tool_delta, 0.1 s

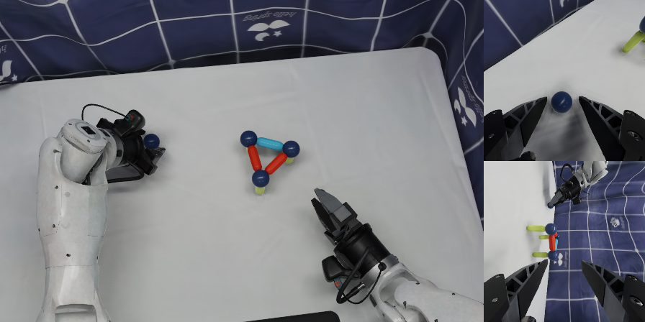R 147 1115 345, -59 7 80, -5 -100 6, 56. L -189 1204 492, 40 82 42, 72 0 -69, 54. Camera 1229, 0 94 35, 100 0 0

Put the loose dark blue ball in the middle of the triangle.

R499499500500500500501 L497499503500500500497
